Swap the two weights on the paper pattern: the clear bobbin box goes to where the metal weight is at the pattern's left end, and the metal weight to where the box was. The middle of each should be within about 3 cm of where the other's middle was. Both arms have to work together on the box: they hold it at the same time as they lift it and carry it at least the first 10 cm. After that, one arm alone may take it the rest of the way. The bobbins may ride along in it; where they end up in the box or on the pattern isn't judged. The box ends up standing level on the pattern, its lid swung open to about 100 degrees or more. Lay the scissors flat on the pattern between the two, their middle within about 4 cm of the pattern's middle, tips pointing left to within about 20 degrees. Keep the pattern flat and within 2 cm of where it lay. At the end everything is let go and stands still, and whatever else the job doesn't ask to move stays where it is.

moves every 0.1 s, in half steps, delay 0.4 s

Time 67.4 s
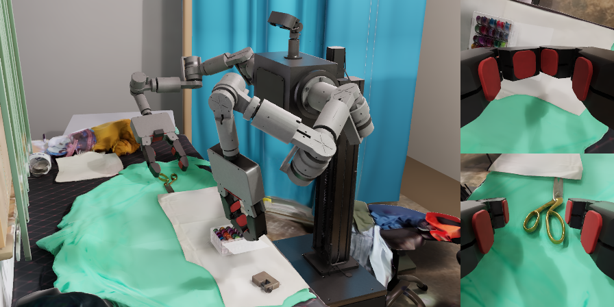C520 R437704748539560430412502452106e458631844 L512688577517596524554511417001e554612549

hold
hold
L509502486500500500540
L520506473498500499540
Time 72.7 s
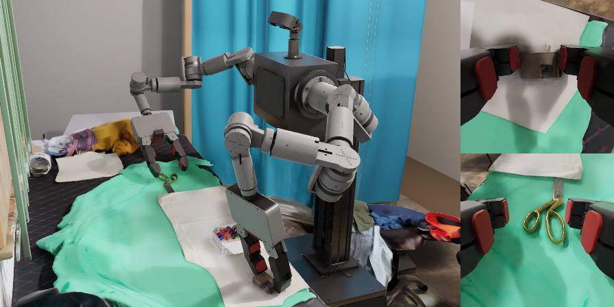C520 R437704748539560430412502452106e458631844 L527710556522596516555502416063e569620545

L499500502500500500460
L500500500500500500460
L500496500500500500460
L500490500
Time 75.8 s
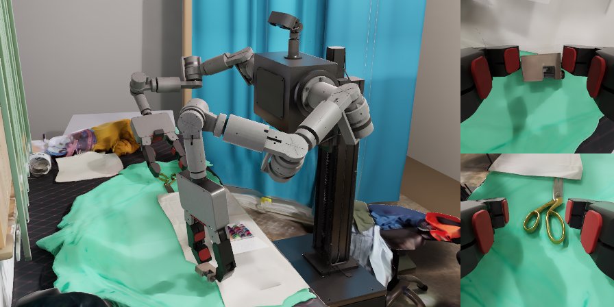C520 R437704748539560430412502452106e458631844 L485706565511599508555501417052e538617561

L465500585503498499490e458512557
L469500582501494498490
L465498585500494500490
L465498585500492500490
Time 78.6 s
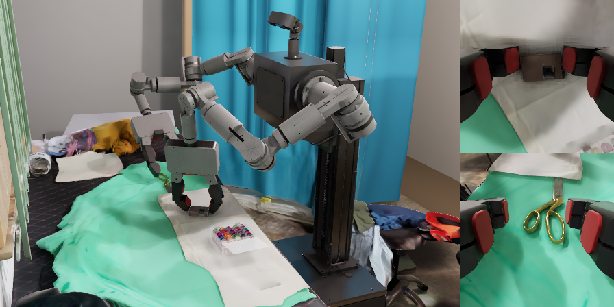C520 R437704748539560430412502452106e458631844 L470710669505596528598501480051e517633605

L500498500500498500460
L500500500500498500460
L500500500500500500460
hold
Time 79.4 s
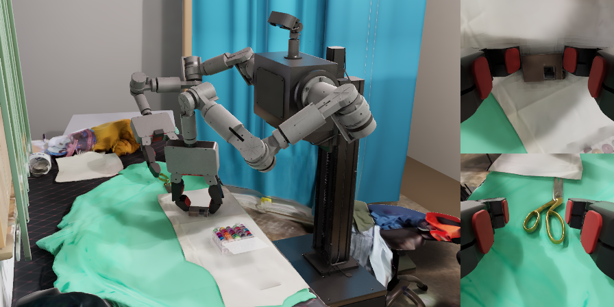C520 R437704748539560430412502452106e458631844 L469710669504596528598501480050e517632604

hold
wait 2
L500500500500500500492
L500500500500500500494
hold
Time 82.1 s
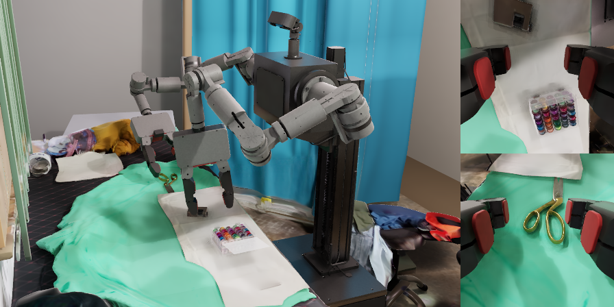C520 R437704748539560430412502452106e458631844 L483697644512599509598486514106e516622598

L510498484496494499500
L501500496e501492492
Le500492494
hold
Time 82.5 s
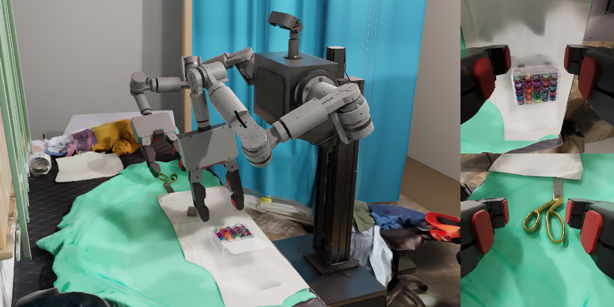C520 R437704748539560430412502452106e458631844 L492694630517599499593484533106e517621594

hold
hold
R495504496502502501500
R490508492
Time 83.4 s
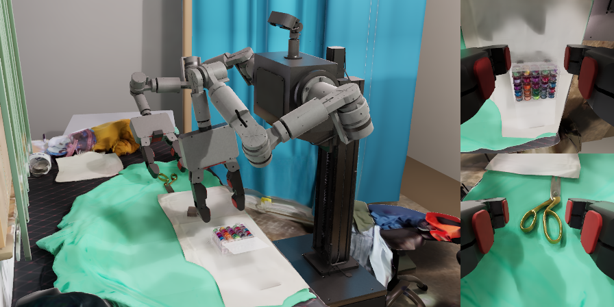C520 R436705747538561430412502453106e458631844 L492694629518598498593484534106e517620593

R499518502
R500512500
R501508498
R500506500
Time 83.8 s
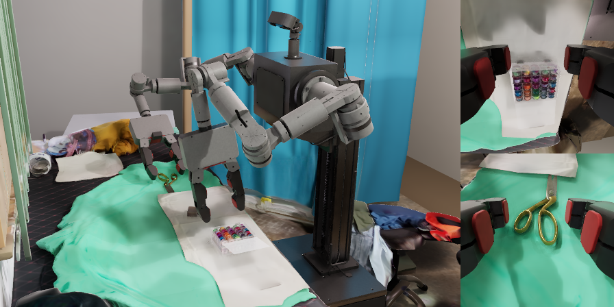C520 R434707746536562430411500454106e458631843 L492694629518598498593484534106e517620593

R500506500
R500504500
hold
hold
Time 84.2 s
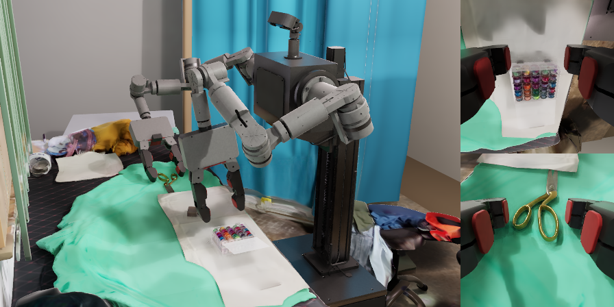C520 R434709746536562430411500454106e458632843 L492694629518598498593484534106e517620593

hold
R502498501500500500479 L505508498500500500460
R502494501500500500479 L508520496500502500460
R499496502500500500467 L505530498500502500460
R500500500500500500460 L502536501500500500460
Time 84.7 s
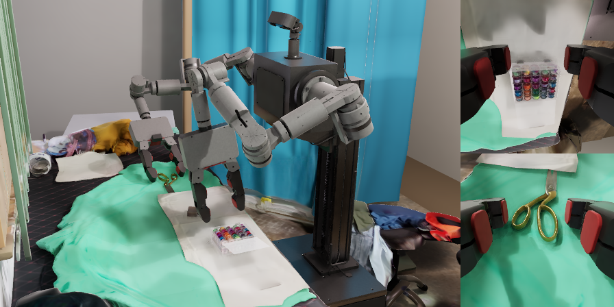C520 R434709746536561430411500454106e458632842 L492694629518598498593484534106e517620593

R500500500500500500460 L501538498500498500479
R500500500500500500460 L501536496500500500482
R500500500500500500460 L502534494
R500498500500500500460 L503532492
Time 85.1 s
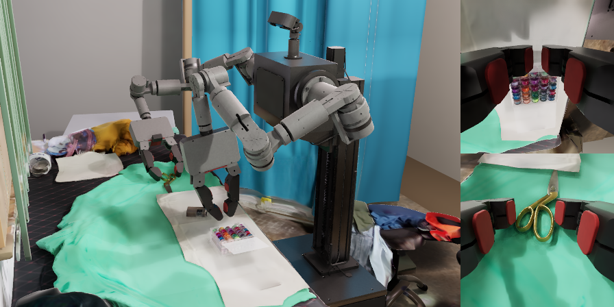C520 R435709746537561430411500454061e458632842 L493698629518598498593484533024e518623592

R500498500500500500460 L503530492
L503528492
R498496506502500501490 L503522492
R497492509504500501490 L503518492
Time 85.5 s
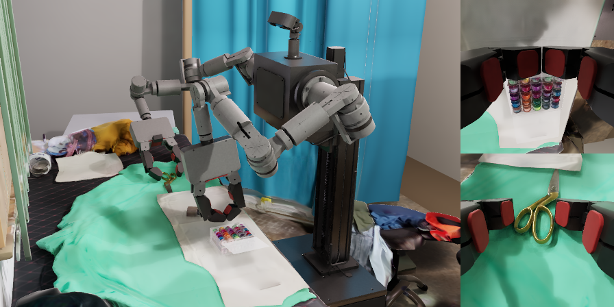C520 R435710746537562430411501454052e458632843 L493705628518598498593484533001e520628590

R491484524508500503490 L501510496e503514503
R485478537509500503490 L501504498e502512507
R481476542508500503490
R483476543506500502490
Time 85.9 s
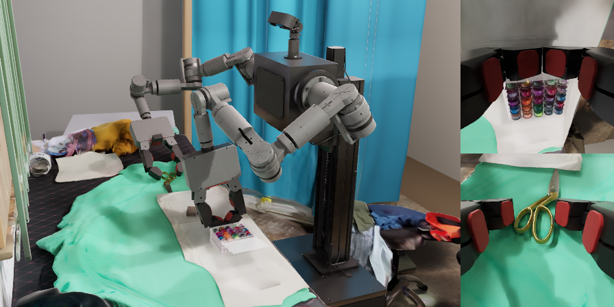C520 R435709747536563431411501454052e458631843 L494711626518598498593484533001e522631589

R488466534498500499490
R493456521491500497490
R499446504485498495490
R502442494485498495490
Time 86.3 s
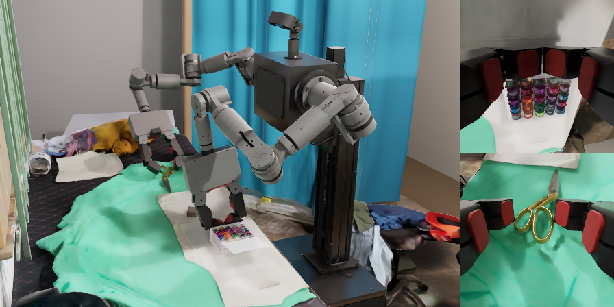C520 R432704755535567435411502454052e457627844 L494712625518598498593484534001e522633589

R502466494491500497490
R501490498
hold
hold
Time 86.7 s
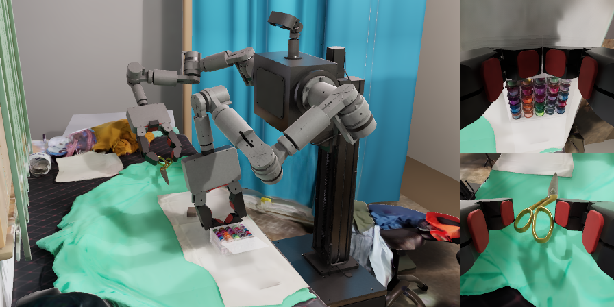C520 R430696758537562431411502454052e456625844 L494712625518598498593484534001e522633589

hold
hold
R503498492 L501500498
R505496487 L504500495
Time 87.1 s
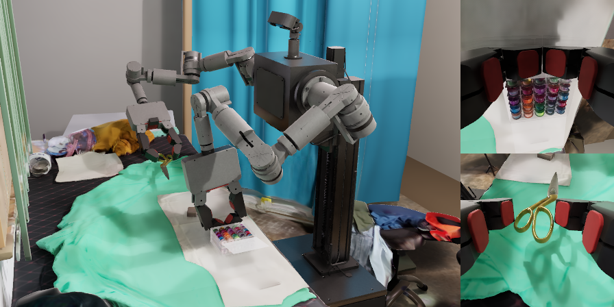C520 R431693758538559429411501454052e456624843 L494712625518598498593484534001e522633589

R511494474498500499490 L510500483
R518494462496500499490 L515500471500502500500
R527494442496498499490 L524500456500508500500
R533494427496498499490 L531500443500512500500
R540494412498498499490 L538502431498514499500
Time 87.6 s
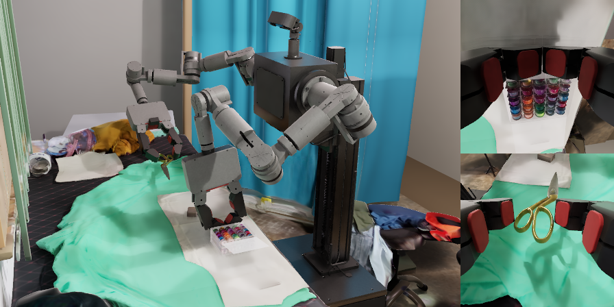C520 R432693755538559429411501454052e456625843 L494712625517599499593484533001e523633588

R546496402498496499490 L538502422498514499500
R548498396498494499490 L535502419500512500500e546484430
R546500395500494500490 L532500422500510500500e548476430
R549500392 L531500418501506498500
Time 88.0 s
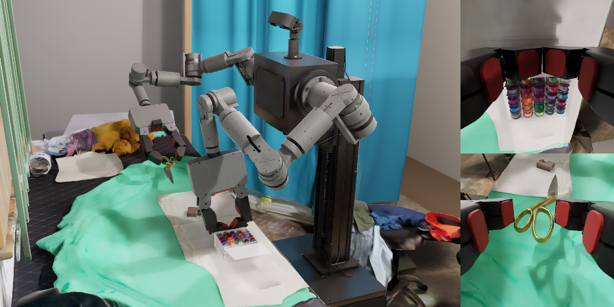C520 R437692743539557428412501453052e457628844 L499711615517599497595485527001e528634580

R549498392499494502490e485504454 L526500416500504500500
R549500392499494502490e482502445 L521500416
R548502394 L521502418
R547502393500498500490 L516500425501496498500e545470459
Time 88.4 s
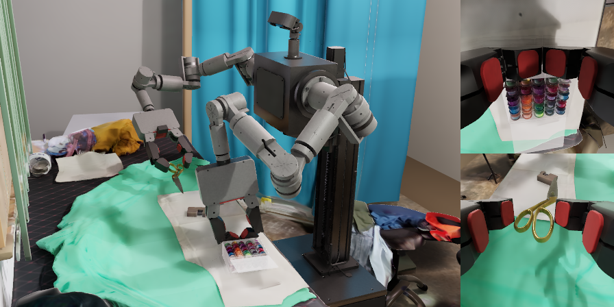C520 R448691718542557429414501450052e456631837 L507712597517599496597484518001e539632566

R547504392 L513500433e538470465
R550506390 L508500454
R550506390 L506500470498498499500
R550506390 L502484488
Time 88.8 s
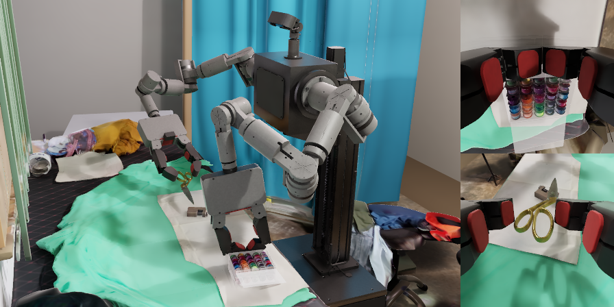C520 R457691698543557430415500447052e453633827 L511712582517599496597484517001e547630557

R549506392 L501470498
R551508393 L496442501500498500525
R552508391e511492409 L495420502500498500525
R543514405e516490414 L480422484501500498540e473440505
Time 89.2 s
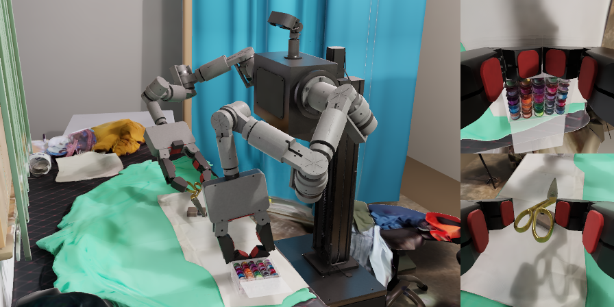C520 R469693672544557430415500447052e453635809 L513711573518598496597484519001e552625553

R539520414 L468428465502500494540e464436513
R532534435502498501490 L459438454505500493540
R521546452 L455442448503500491540
R514548473504500501490 L464458457503500492528
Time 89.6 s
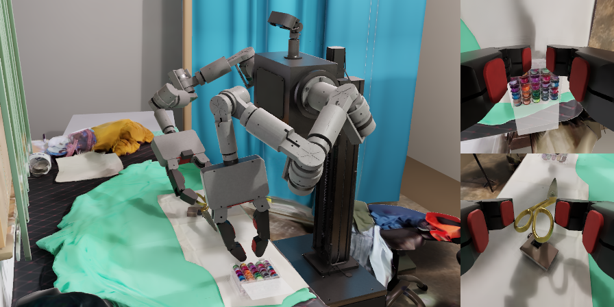C520 R477695653544557430415500447051e454636794 L512699572518598496596483520036e548619554

R509548486506500502490 L474470472501500496511
R505536493508498503490 L488486487
R501526496506500502490 L496496499
R501516498 Le494514506
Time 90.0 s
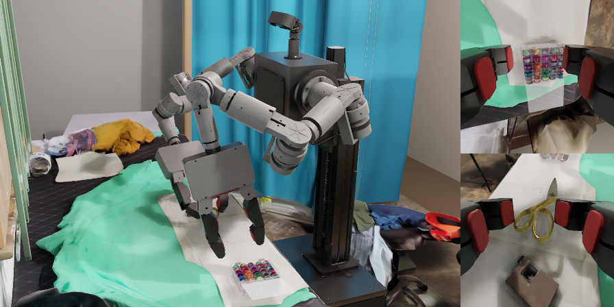C520 R482702641544558431416500446051e459636780 L503686563524597498595477520101e540607558

R500510500502500501490 Le494516506
R500504500
hold
hold
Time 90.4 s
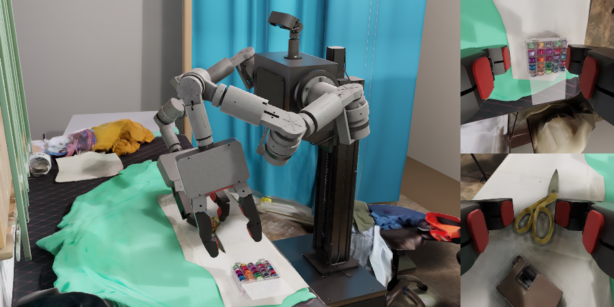C520 R483709639543561434416501446051e461636775 L501684560525597499595476520106e537602561

hold
hold
hold
hold
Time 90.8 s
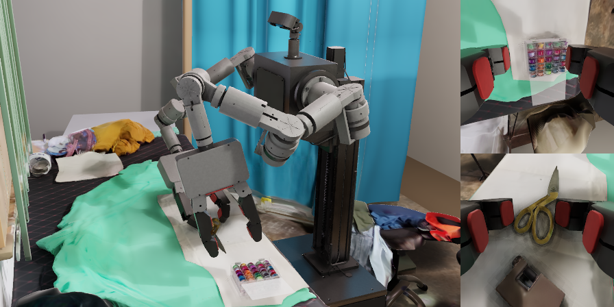C520 R483710639543562434416501446051e462636775 L501684560525597499595475520106e536604562

hold
R500494500500500500514
R500488500
R500486500500500500540
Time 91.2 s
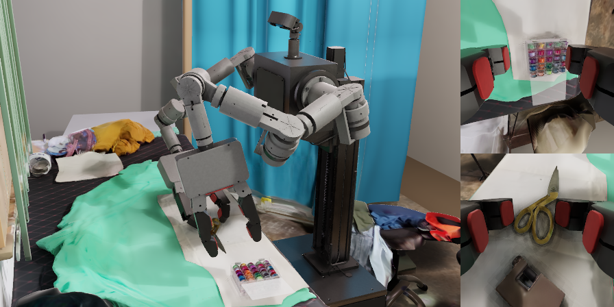C520 R483710639543562434416501446051e462636775 L501684560525597499595476520106e536604562

R500486500500500500540
R500484500500500500530
R500482500500500500520
R498474499500500500506
R498468499
R494464517
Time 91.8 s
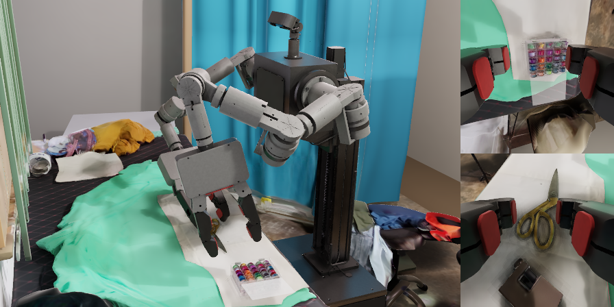C520 R484707639543562434416501446095e461635775 L501684560525597499595476520106e536604562

R487460536498502499500
R477440564494502498500
R466420588491500497500
R469434574492500497500
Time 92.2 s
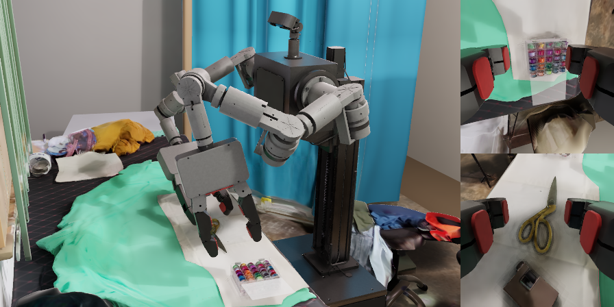C520 R484700640543561434416501446106e458633779 L501684560525597499595476520106e536604562

R477456553497502497500
R489478526
R497494508
hold
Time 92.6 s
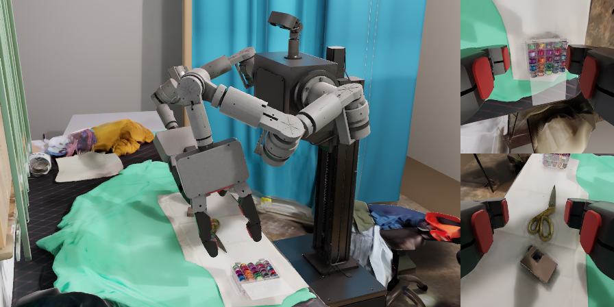C520 R479687653544558431416499446106e453632792 L501684560525597499595476520106e536604562

hold
hold
hold
hold
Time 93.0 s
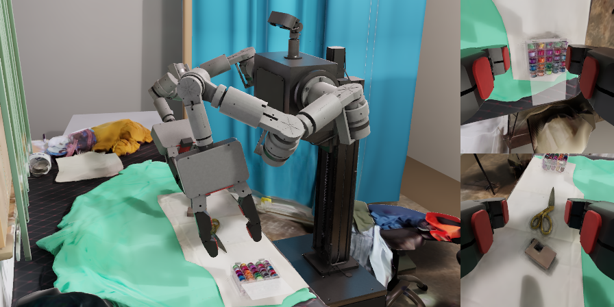C520 R476683658544556430415500447106e451631798 L501684560525597499595476520106e536604562

hold
hold
hold
hold
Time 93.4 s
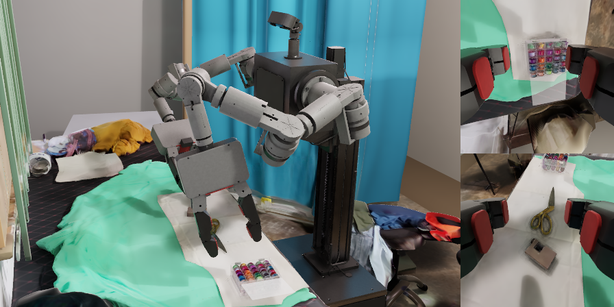C520 R476683658544556430415500447106e451631798 L501684560525597499595476520106e536604562

hold
hold
hold
